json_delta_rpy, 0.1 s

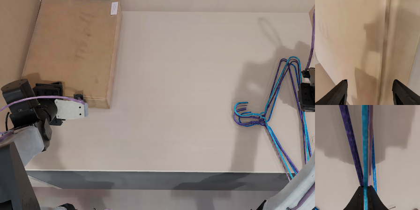R 342 -414 40, -1 0 -100, -10 -99 0, 4. L 356 290 89, 75 -4 -66, -66 5 -75, 49. Camera 18 15 836, 38 0 -93, 1 -100 0

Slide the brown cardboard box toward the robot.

{"right": {"grip": 0.00}, "left": {"grip": 0.56}}
